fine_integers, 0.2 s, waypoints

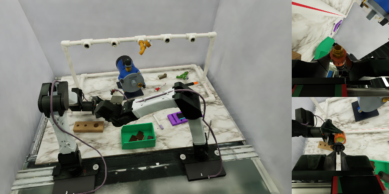R 219 125 165, 87 23 -44, 11 -95 -28, 9. L 299 146 113, 11 -96 -27, 49 -18 85, 52. Camera -425 22 886, 71 -9 -70, -12 -99 0
21916,12507,16501,-24360,713,-14639,883,29920,14593,11302,17683,5498,-2568,5182

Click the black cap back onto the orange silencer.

21889,12368,16333,-24399,679,-14606,0,30020,14583,11250,17742,5490,-2510,1065
